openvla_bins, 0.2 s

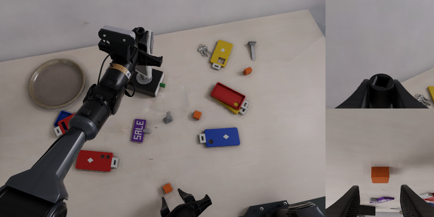R 29 255 670, -28 -25 93, -90 41 -16, 44. L -59 -195 625, 31 -81 51, 95 30 -11, 24. Camera 764, 0 -38 -92

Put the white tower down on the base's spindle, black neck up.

128 128 128 128 128 128 115 129 128 128 128 130 134 0
